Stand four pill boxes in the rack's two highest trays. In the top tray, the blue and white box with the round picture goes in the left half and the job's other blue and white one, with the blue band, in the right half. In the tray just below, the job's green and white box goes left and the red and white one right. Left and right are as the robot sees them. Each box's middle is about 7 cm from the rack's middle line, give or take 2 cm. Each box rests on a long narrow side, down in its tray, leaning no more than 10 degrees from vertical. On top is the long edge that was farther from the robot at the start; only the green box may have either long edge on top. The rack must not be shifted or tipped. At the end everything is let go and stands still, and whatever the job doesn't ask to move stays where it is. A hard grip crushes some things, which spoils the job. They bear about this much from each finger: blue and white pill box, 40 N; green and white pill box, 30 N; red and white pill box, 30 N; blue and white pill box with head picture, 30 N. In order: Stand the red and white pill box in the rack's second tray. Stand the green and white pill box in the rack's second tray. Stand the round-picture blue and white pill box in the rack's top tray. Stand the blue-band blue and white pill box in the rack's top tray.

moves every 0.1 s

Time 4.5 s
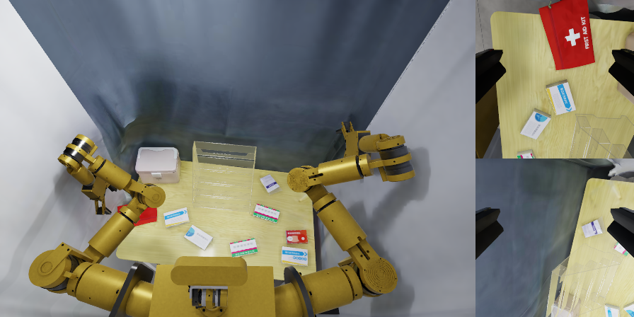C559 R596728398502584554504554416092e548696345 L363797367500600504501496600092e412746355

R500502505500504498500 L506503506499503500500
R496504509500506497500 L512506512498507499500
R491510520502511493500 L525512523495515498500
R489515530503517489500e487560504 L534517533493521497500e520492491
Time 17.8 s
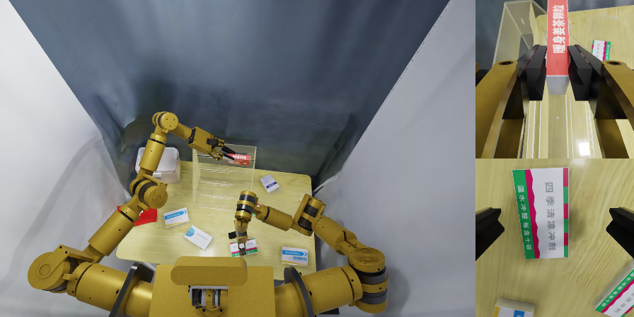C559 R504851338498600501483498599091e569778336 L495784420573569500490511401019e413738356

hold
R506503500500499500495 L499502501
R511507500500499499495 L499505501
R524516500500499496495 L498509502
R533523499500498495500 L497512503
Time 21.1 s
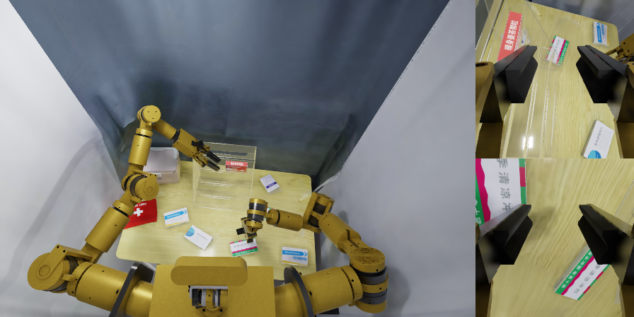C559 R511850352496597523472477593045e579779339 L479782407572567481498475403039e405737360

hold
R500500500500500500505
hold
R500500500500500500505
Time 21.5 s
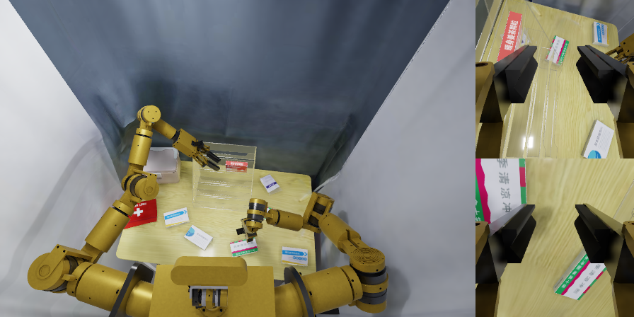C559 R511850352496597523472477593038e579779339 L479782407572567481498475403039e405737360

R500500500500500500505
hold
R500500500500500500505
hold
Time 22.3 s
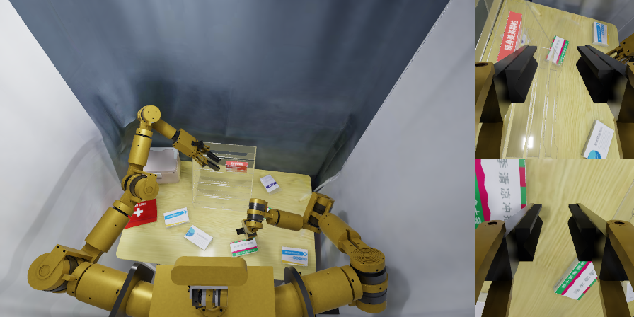C559 R511850352496597523472477593025e579779339 L479782407572567481498475403039e405737360

hold
R500500500500500500505
R500500500500500500505
hold
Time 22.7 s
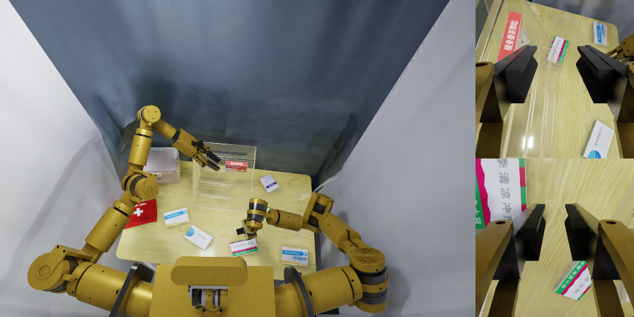C559 R511850352496597523472477593018e579779339 L479782407572567481498475403039e405737360

R500500500500500500505
hold
R500500500500500500505
R500500500500500500505
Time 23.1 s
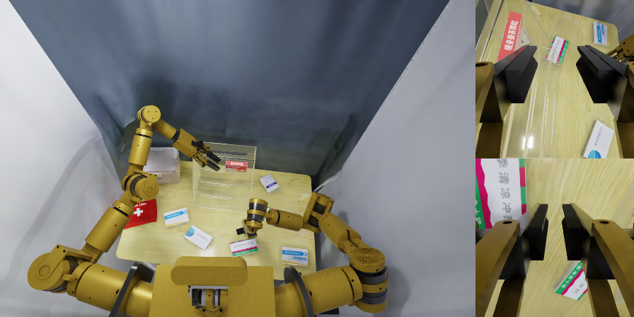C559 R511850352496597523472477593012e579779339 L479782407572567481498475403039e405737360

hold
R500500500500500500505
hold
R500500500500500500505
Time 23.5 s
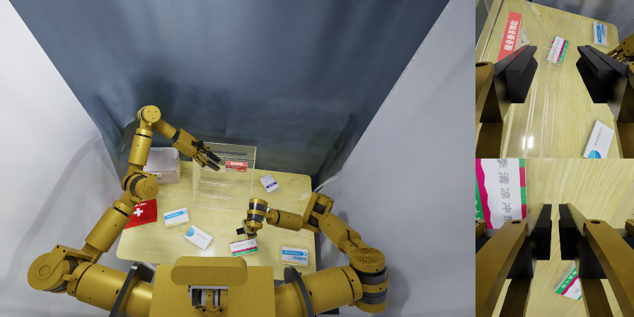C559 R511850352496597523472477593006e579779339 L479782407572567481498475403039e405737360

R500500500500500500505
hold
R500500500500500500505
hold
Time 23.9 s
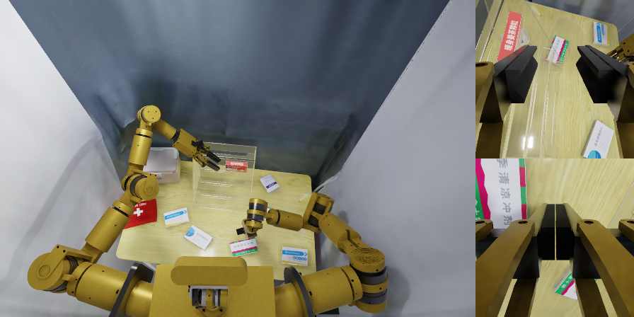C559 R511850352496597523472477593000e578779339 L479782407572567481498475403039e405737360

R500500500500500500505
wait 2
R497499493497501500540
R493498485494501500540
R486499472490502499540
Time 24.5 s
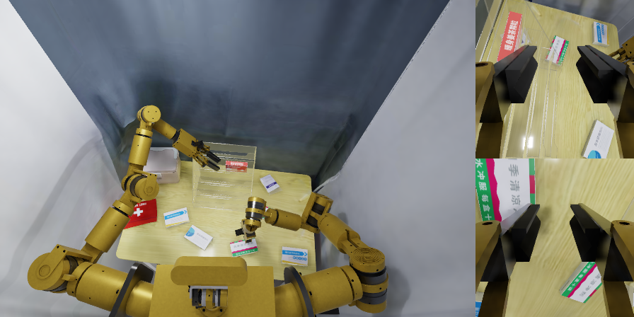C559 R510850349496598519473480594029e577778339 L479782407572567481498475403039e405737360

R481500461486504499540
R483501467488503500540
R488503478492502500535
R495502489497501499519
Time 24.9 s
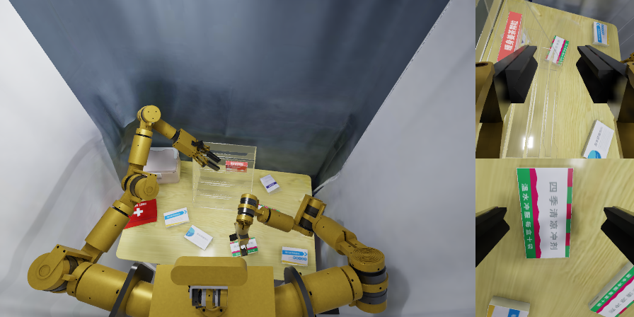C559 R504851336498600503478496597087e569779335 L479782407572567481498475403039e405737360

R498500496499500500507
hold
hold
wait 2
R506504500500500499495
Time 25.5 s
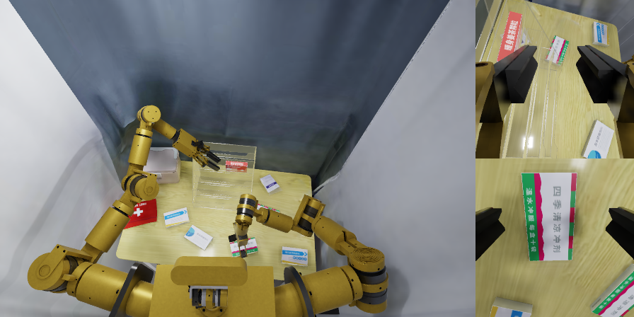C559 R503851336497600503477497597090e569779335 L479782407572567481498475403039e405737360

R511508501500500498495
R522516503499500496500
R532523505499500495500
R533526505499500495500
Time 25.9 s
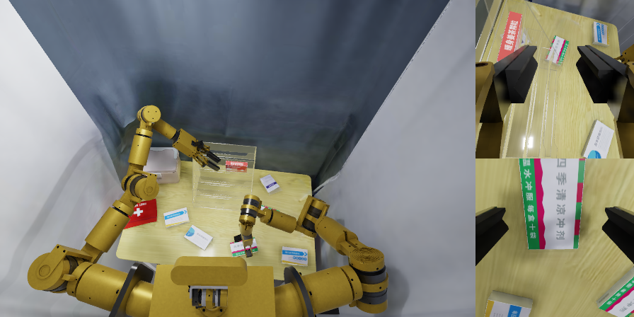C559 R512858337502600502477499597085e574781335 L479782407572567481498475403039e405737360

R529527504499500496500
R519526503
R512525502
R507518500500500499495
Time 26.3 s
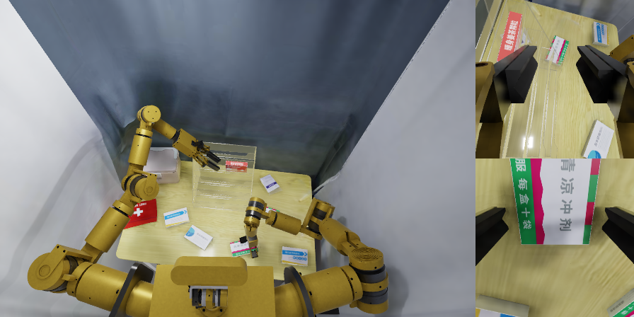C559 R519867338505600501477500597085e580784334 L479782407572567481498475403039e405737360

R505511499500500499495
R502505500500500500490
R501502500500500500490
R500500500500500500490
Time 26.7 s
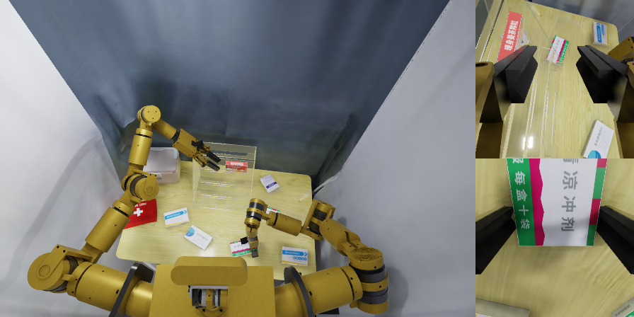C559 R520870338505600501477500597072e581785333 L479782407572567481498475403039e405737360

R500500500500500500490
R500500500500500500490
R500500500500500500490
R500500500500500500490
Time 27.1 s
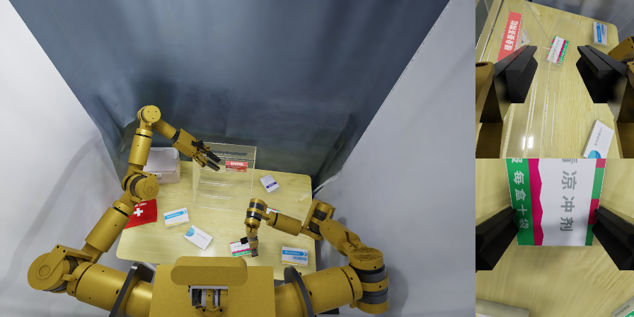C559 R520870338505600501477500597065e581785333 L479782407572567481498475403039e405737360

R500500500500500500495
R500494500500500500495 L495499495496498501500
R500488500500500500495 L489498490492497502500
R495476506502499501505 L477500479485494504500
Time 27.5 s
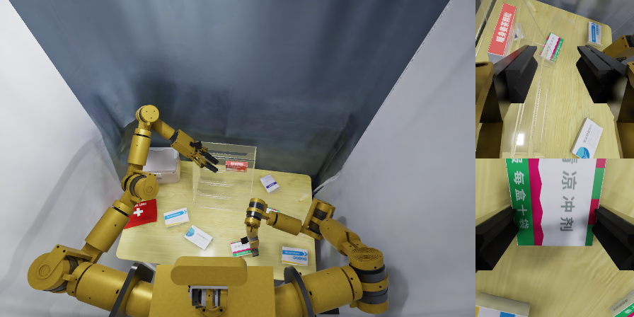C559 R521866338506600501477500597065e581784334 L475782403571567477502466406039e405738360

R490466512505498503500 L466502470479490506500
R478464526512495507500 L462507470481489509500
R469467537517493509500 L462511471483490511500
R465467541519493510500 L473510480489494509500
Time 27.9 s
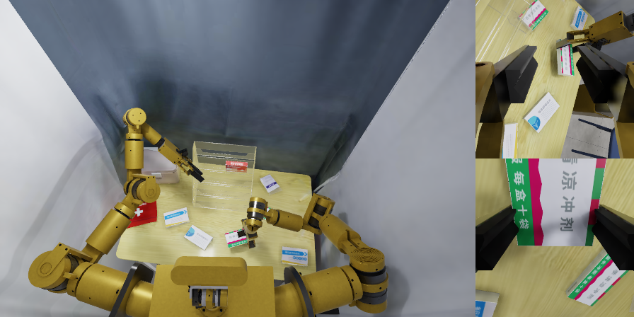C559 R511853350496598520471480593065e579780338 L460784391565569469522444420039e406743359

R463466542520493510500 L484507488495496506500
R463463541521494508500e489493503 L493503494498498503500
R464461539522495507500e485493501 L499502498
R464458533521497507500
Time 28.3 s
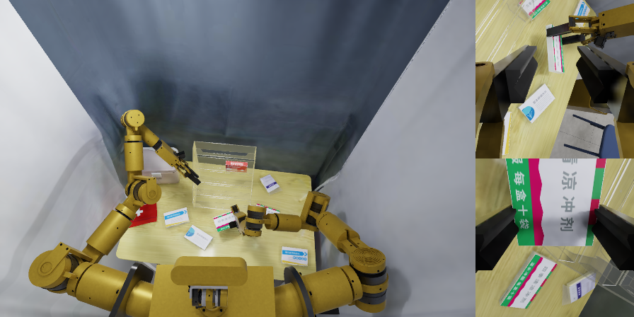C559 R497837368483586548468449580065e574776340 L457785389564570469526442423039e406744358

R466455533520498506500 Le493504501
R466451530519500505500 Le492505501
R468449528519501504500 L498502501
R470449524517502503500
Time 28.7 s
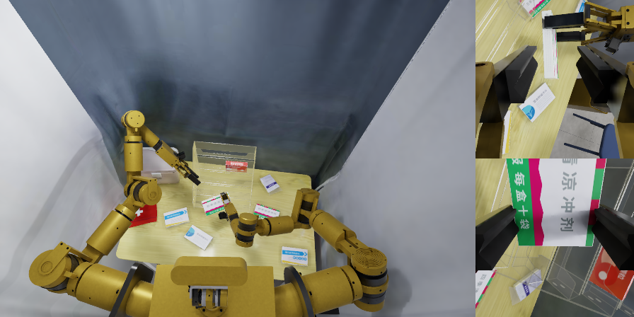C559 R484817381478568570472427562065e564770340 L457786389563571468526442423039e405746358

R473450522515503502500
R479462514510502501500
R486475508506501501500
R494489504 Le493504501
